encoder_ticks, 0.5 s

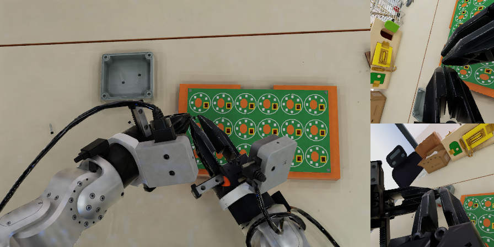R joints -15 -17 34 -17 35 7 -12, 314 20 121, 85 53 1, 50 -80 -31, 8. L joints -53 65 -56 -29 -27 33 -8, 323 42 112, 61 -60 -52, -75 -23 -62, 2. Camera 163 -12 690, 26 9 -96, 1 -100 -8
1881,1860,2434,1856,2446,2123,1915,8,1442,2787,1416,1714,1746,2427,1960,2

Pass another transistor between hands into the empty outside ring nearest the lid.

1873,1864,2431,1868,2450,2129,1916,9,1443,2787,1416,1713,1746,2427,1960,0
